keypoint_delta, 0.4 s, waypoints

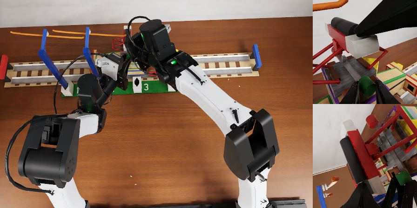R -88 675 467, -58 53 62, 36 85 -39, 0. L -99 734 454, 51 6 86, 86 0 -51, 19. Camera 899, 0 93 37, 100 0 0

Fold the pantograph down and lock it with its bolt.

R500521502507513496509512494 L503500500486500508518500490
